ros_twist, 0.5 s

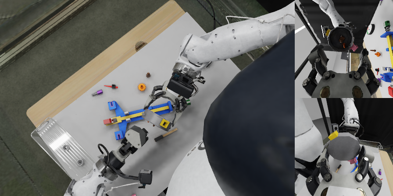R 240 0 264, -35 94 -3, 94 35 0, 94. L 236 57 249, 11 -99 10, 0 -10 -99, 104. Camera 189 84 1082, 14 -12 -98, -63 -78 0

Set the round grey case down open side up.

right_twist: {linear: {x: 0.000, y: 0.000, z: 0.000}, angular: {x: 0.00, y: 0.00, z: 0.00}}
right_gripper: {position: 0.053}
left_twist: {linear: {x: -0.004, y: -0.016, z: 0.010}, angular: {x: -0.05, y: -0.09, z: 0.00}}
left_gripper: {position: 0.105}
